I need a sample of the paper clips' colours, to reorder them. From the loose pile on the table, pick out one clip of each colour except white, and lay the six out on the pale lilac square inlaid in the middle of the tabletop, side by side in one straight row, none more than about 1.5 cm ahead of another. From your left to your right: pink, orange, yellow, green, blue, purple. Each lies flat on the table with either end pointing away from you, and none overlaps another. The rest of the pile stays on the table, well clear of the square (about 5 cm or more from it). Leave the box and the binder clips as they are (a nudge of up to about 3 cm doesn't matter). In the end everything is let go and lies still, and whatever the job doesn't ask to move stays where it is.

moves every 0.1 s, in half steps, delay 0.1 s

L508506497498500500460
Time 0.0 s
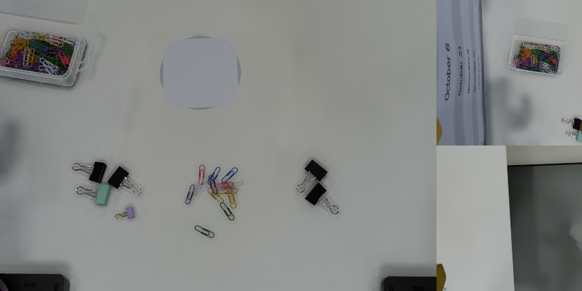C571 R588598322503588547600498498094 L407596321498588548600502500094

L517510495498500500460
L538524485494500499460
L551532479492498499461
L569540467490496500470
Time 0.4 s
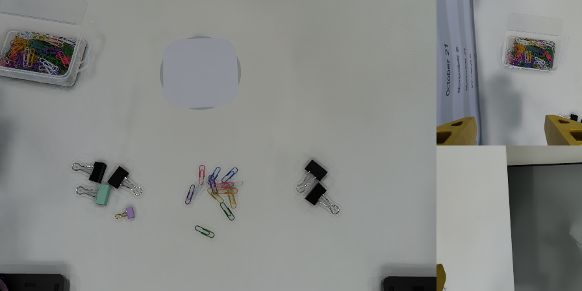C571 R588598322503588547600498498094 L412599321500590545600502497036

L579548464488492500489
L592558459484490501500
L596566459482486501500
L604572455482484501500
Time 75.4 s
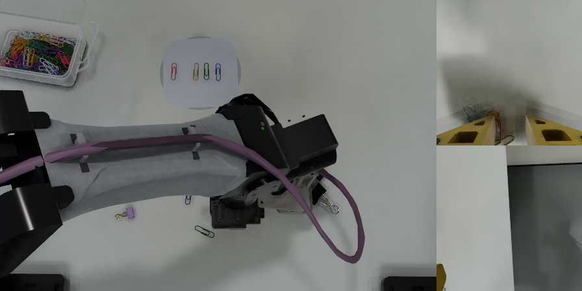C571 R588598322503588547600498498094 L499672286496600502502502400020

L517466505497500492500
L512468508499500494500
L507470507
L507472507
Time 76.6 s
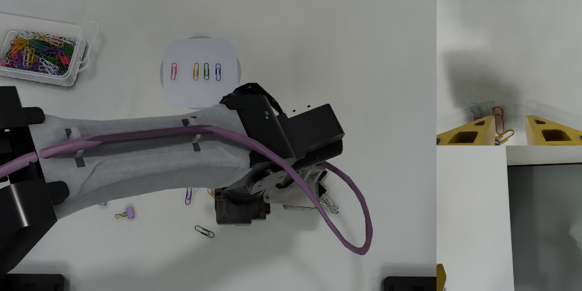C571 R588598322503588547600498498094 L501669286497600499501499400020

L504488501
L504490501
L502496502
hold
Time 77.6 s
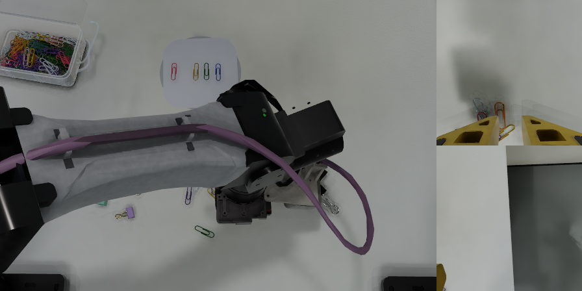C571 R588598322503588547600498498094 L501667287499600500502500400015

L492512510
L491516506
L490520502
L492524499
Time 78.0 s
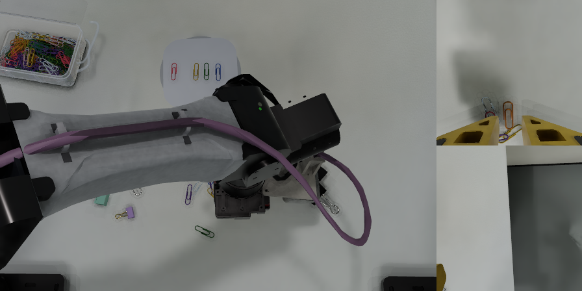C571 R588598322503588547600498498094 L501668288500600500502500400015

L494526501
L494526501
L494528501
L492530499
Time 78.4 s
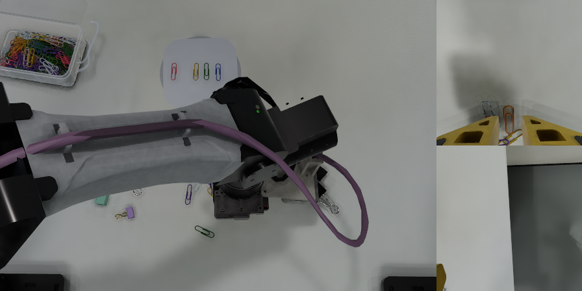C571 R588598322503588547600498498094 L501669288501600500502500400015

L492530499
L492530499
L491528497499500506500
L489528498499500506500
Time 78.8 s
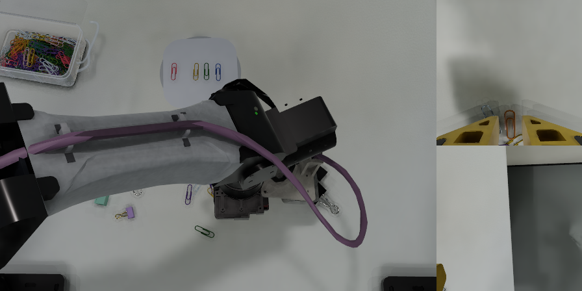C571 R588598322503588547600498498094 L502670289502600501502501400015

L489528498497500507500
L489526498497500507500
L489526496497500507500
L489526496499500506500
L491520495
L496510499
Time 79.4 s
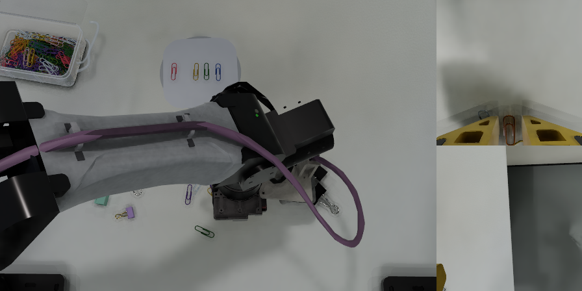C571 R588598322503588547600498498094 L501672288500600500502500400015

L496508499
L496508499
L496506499
L498506498
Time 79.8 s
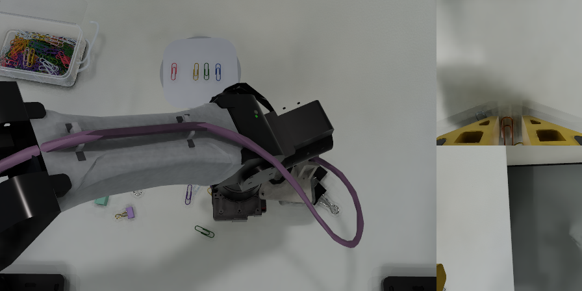C571 R588598322503588547600498498094 L501672288501600500502500400015

L496504499
L496504501
L496504501
L496504501
L498502500500500500492
L500498500500500500492
hold
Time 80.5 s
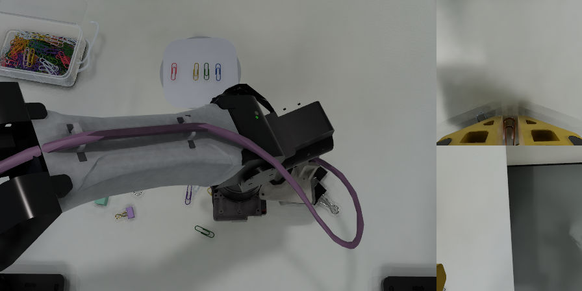C571 R588598322503588547600498498094 L501672288500600500502500400008

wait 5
L500494498
L500488498
L500476498
L500464498
L494452511500490500500
L494438525500478498500
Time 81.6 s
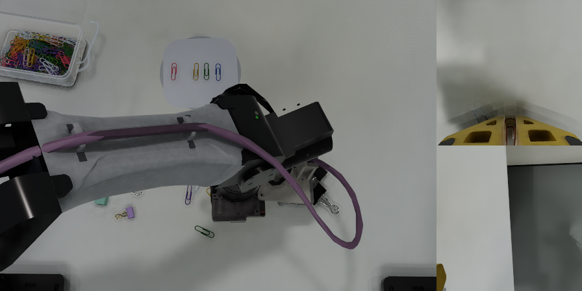C571 R588598322503588547600498498094 L500672288499600500502500400007

L490434559503454495500
L483432586503432493500
L469444609505408493500
L463454622503392495500
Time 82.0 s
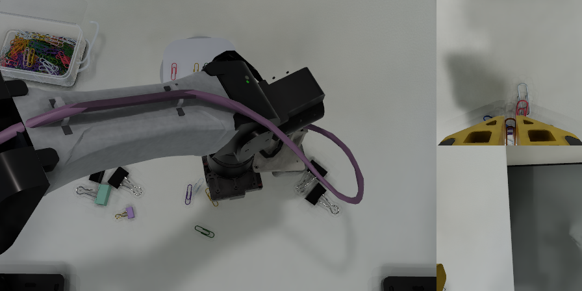C571 R588598322503588547600498498094 L496667299498600499529500404007

L456470630504380497500
L457482634502374498500
L456494630502374498500
L455498626502376500500
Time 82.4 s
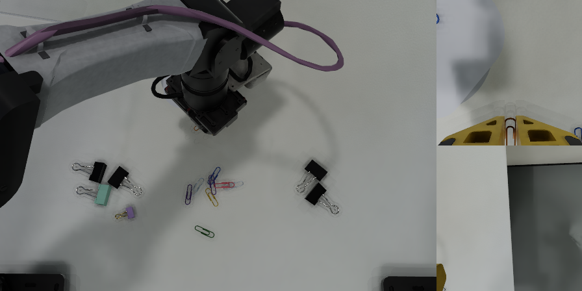C571 R588598322503588547600498498094 L489667318499600499574500433007

L465498610502390498500
L470498597502402498500
L479496567502426498500
L488494545502446500500
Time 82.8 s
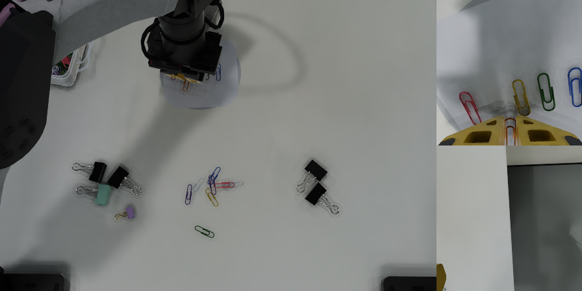C571 R588598322503588547600498498094 L482672337498600498599501485007

L498488523502468498500
L502488514504482497500
L502488512504488497500
L502488512504492497500
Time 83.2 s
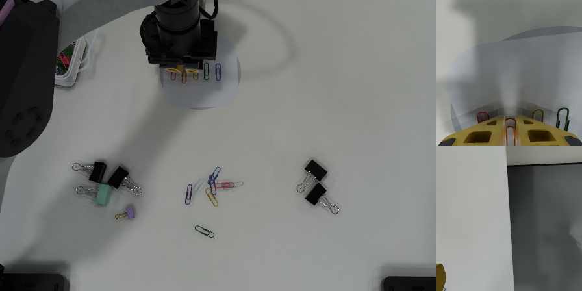C571 R588598322503588547600498498094 L482672338498600498600502495007

L502488512504494497500
L502488512504494497500
L502488512504494497500
L502488512504494497500
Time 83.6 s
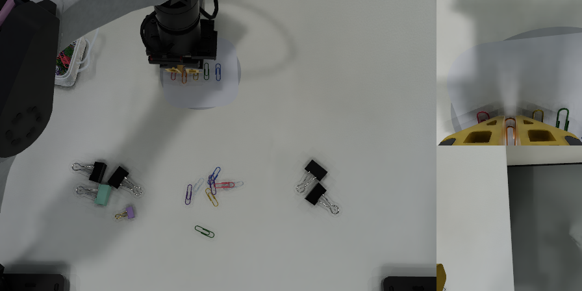C571 R588598322503588547600498498094 L482672338498600497600502497007

L502488512
L502488510
L504488509
L505490505
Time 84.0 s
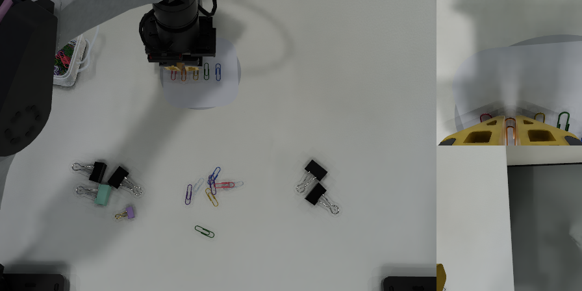C571 R588598322503588547600498498094 L482672339499600498600501499007

L504492501
L502496498
L500496498
L500498498
L500496498
L500498498
L500498498
L499498496
L500498498
L500498498
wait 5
L502498498500500500514
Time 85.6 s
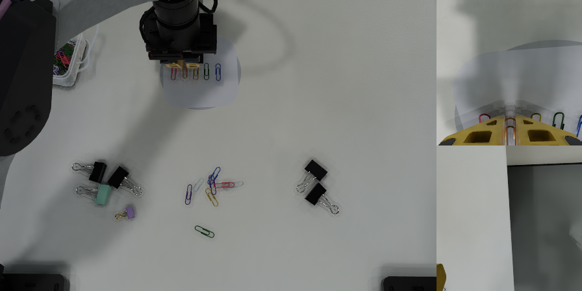C571 R588598322503588547600498498094 L482671340499600499600501499007

L502498498500500500514
L502498500500500500509
hold
hold
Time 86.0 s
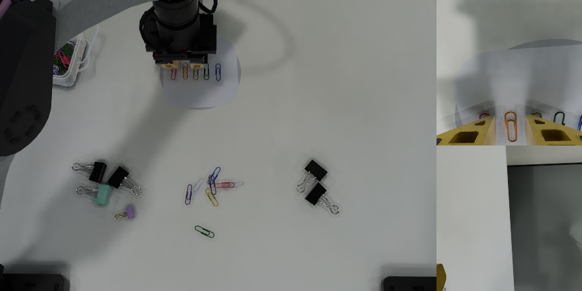C571 R588598322503588547600498498094 L482671340499600498600501499020

hold
L500492502
L500488502
L502476500
L502466498
L502458477502502500500
L503452459502504500500
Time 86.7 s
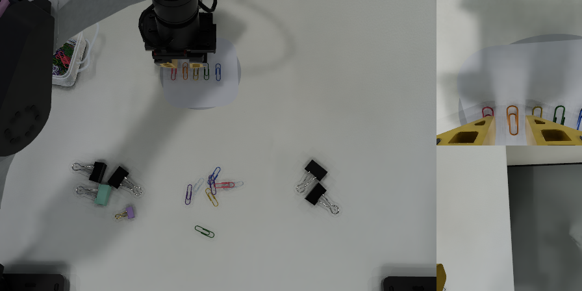C571 R588598322503588547600498498094 L481669339498600498600502499020

L505458426502506500500
L504470398500506500500
L503488378500506500500
L506496375502506500500
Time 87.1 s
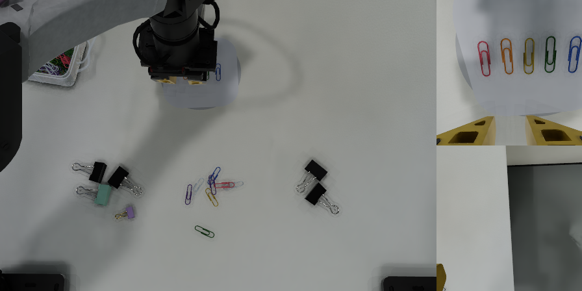C571 R588598322503588547600498498094 L482663327498600497600502494020

L510500374506506497500
L513500378505504495500
L512508384505502495500
L513514392505500495500
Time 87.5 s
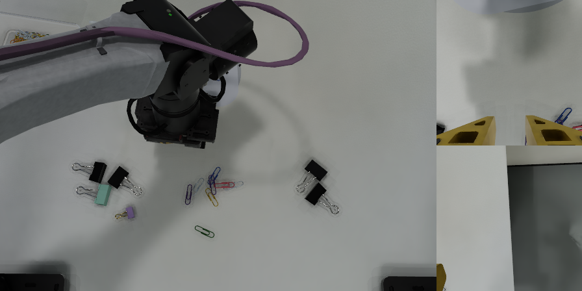C571 R588598322503588547600498498094 L482662301497600497599503485020

L512522408505498495500
L511526423503498495500
L508524454503494495500
L506520477503494495500
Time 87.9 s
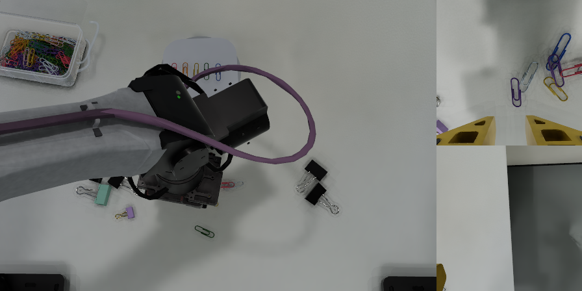C571 R588598322503588547600498498094 L483665287497600498598503481020

L505512495503492495500
L504508499503494495500
L502504502504496497500
hold
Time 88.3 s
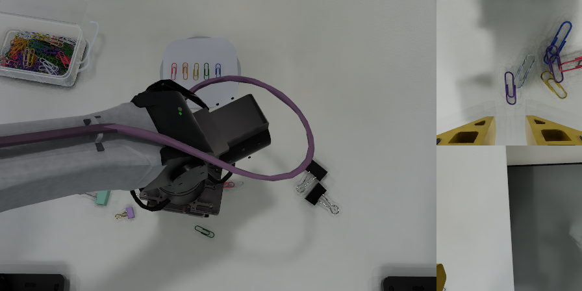C571 R588598322503588547600498498094 L484666285498600499599502484020

L498504498
L498504498
hold
hold
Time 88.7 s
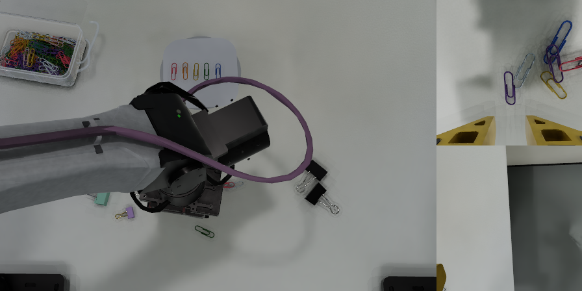C571 R588598322503588547600498498094 L484667285499600499599501485020

hold
hold
hold
hold
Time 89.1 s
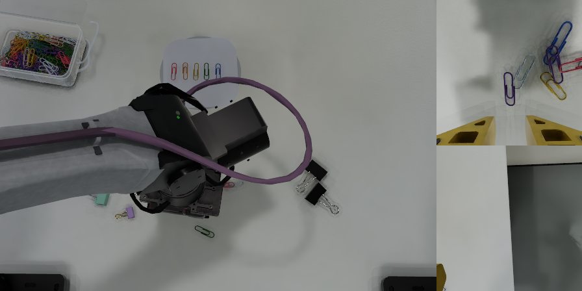C571 R588598322503588547600498498094 L484667285499600500599501485020

L500504502
L503508504
L503514504500498500500
L500522502
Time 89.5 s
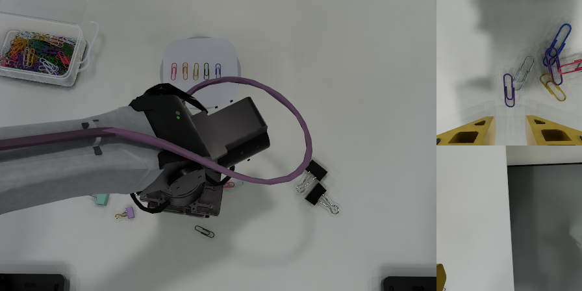C571 R588598322503588547600498498094 L484667285500600500599501485020

L498528500
L498530500
L500530500
L500530500
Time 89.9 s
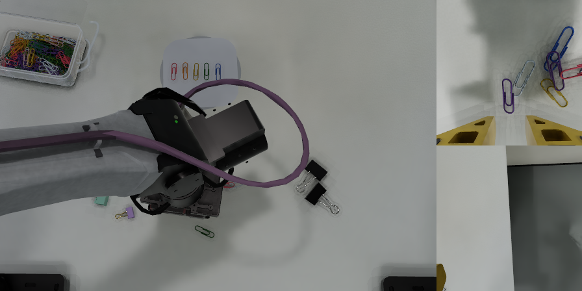C571 R588598322503588547600498498094 L484669285500600501599500486020

L498526500
L498524500
L498520500
L496518499497498505500
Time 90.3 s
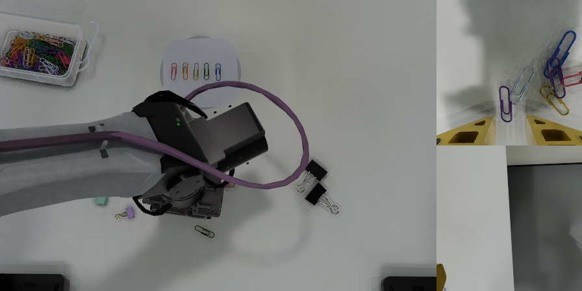C571 R588598322503588547600498498094 L485671286501600501599499486020

L494518499497498505500
L493516497497498505500
L493514497497500505500
L498508498
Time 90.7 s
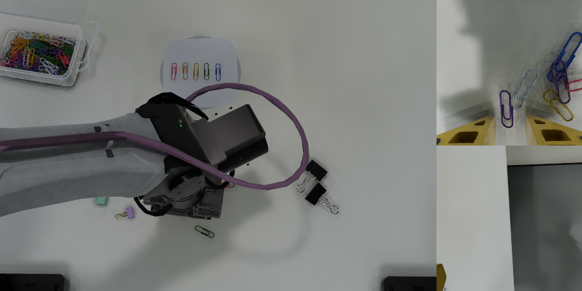C571 R588598322503588547600498498094 L484672285499600500599501486020

hold
hold
L500500500500500500486
L500498500500500500486
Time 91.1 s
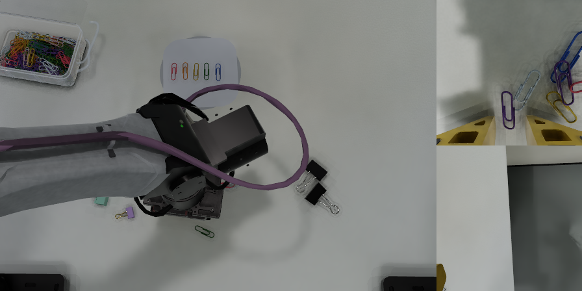C571 R588598322503588547600498498094 L484672285500600500599500486016

L498498500500500500494
hold
hold
hold
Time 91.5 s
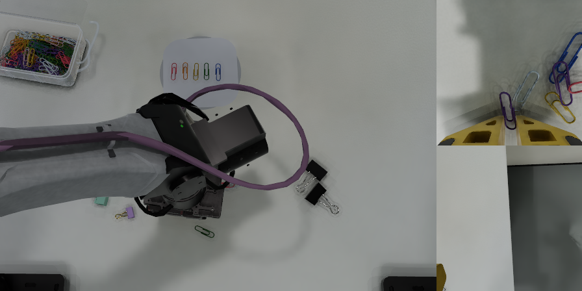C571 R588598322503588547600498498094 L484672285500600500599500486007

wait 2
L498494498
L500488498
L498476498
L498464498
L502450512
L513440526502498498500
L524442557501496496500
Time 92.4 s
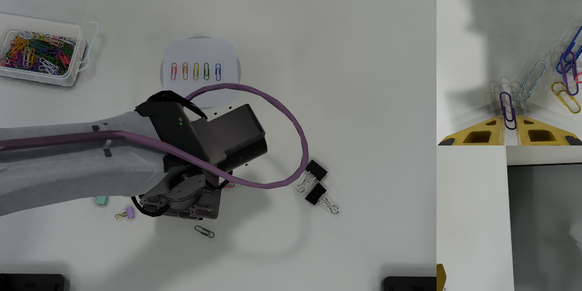C571 R588598322503588547600498498094 L484670285498600500599502486007

L524448579502494498500
L524470599500496502500
L525490607497496505500
L525504617495498505500
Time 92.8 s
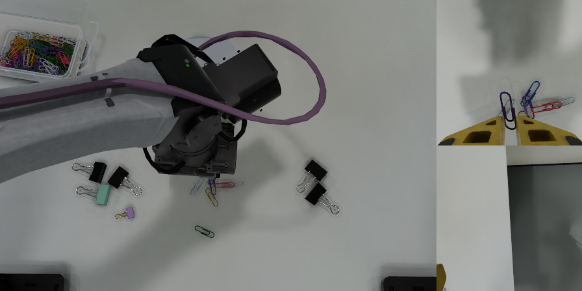C571 R588598322503588547600498498094 L489663299501600502600499493007

L528508623497498505500
L530510621496498503500
L529514615496500503500
L521520598496500503500
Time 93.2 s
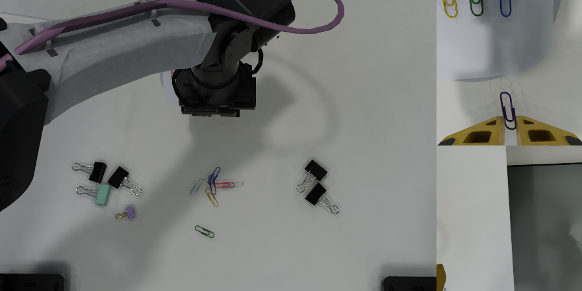C571 R588598322503588547600498498094 L496665320500600501600500498007

L517522582494500503500
L507522554495502505500
L504520534494502503500
L496514513496504503500
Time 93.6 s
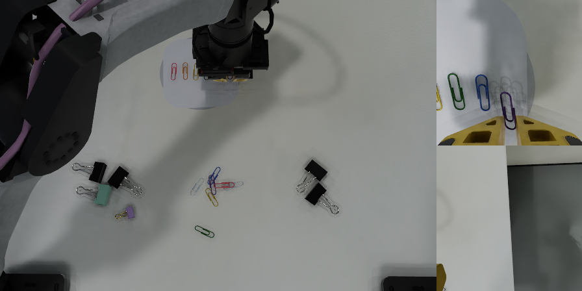C571 R588598322503588547600498498094 L500670334500600501600500500007

L495508505
L497504505
L497504505
L497504505
L497504505
L497504505
L497504505
